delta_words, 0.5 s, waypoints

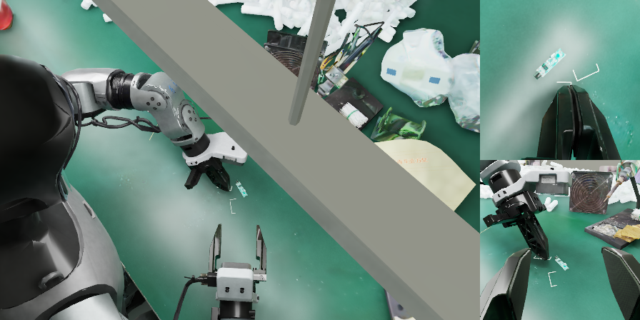R -2 624 134, 4 4 100, 100 0 -4, 55. L -27 696 236, 44 80 -40, -26 -32 -91, 0. Camera 722, 0 92 38, 100 0 0

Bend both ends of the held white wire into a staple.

R right 5 down 1 near 5 tipnear 1 cw 1 open 1 L left 2 down 14 near 7 tipaway 17 cw 5 tipright 3
